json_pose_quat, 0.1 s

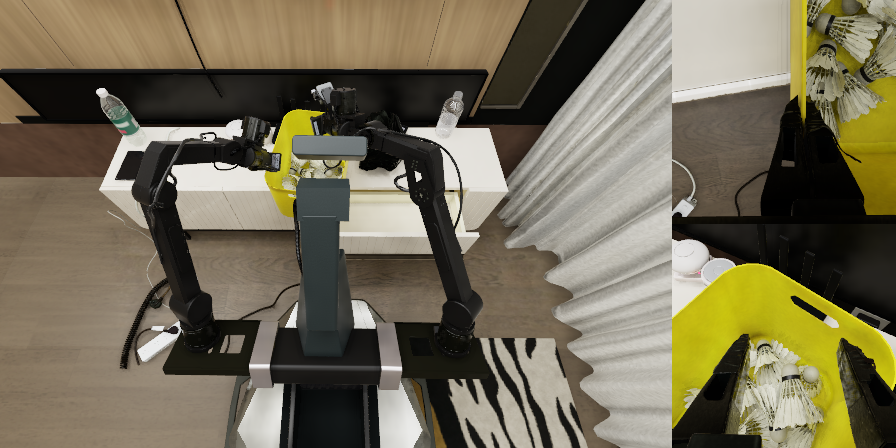R 532 28 274, 80 39 -45, 44 -90 1, 56. L 431 183 180, 56 -13 -82, -15 -99 5, 3. Camera -198 -29 950, 48 1 -88, 2 -100 0
{"right": {"position": [0.532, 0.028, 0.274], "rotation": [0.116, -0.828, -0.196, -0.513], "gripper": 0.056}, "left": {"position": [0.431, 0.183, 0.180], "rotation": [0.047, 0.952, -0.062, 0.296], "gripper": 0.003}}

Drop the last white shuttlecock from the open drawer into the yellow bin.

{"right": {"position": [0.514, -0.004, 0.307], "rotation": [0.120, -0.825, -0.192, -0.518], "gripper": 0.060}, "left": {"rotation": [0.046, 0.952, -0.062, 0.297], "gripper": 0.000}}
